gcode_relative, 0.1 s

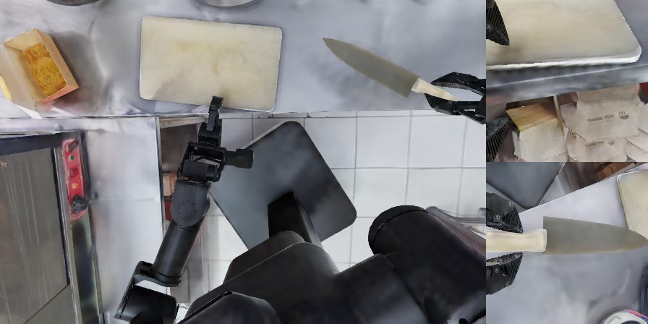R 70 -528 137, 48 28 -83, 50 -87 0, 26. L 337 -70 -21, 48 -46 -75, -54 52 -66, 86. Camera 249 -161 868, -10 14 -98, -55 -83 -6

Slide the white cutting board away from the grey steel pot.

T1 G91 G1 X0.0 Y0.0 Z0.0 A0.0 B0.0 C0.0 S0.0
T2 G91 G1 X-3.9 Y1.7 Z0.4 A0.0 B0.0 C0.0 S80.1
